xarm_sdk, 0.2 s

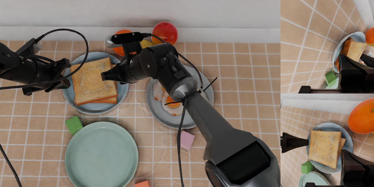R 463 60 40, 20 43 -88, 40 -86 -33, 0. L 434 205 40, 17 -42 -89, 41 -79 45, 0. Camera 157 -13 757, 34 2 -94, 5 -100 -1
right.set_servo_cartesian([462.6, 60.2, 40.3, -159.3, -20.1, 17.4])
right.set_gripper_position(0)
left.set_servo_cartesian([434.5, 205.4, 39.8, 153.1, 1.8, 26.2])
left.set_gripper_position(0)

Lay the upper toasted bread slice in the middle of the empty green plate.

right.set_servo_cartesian([462.6, 61.1, 37.3, -159.2, -20.4, 17.7])
left.set_servo_cartesian([434.4, 205.5, 36.9, 153.4, 1.1, 26.3])
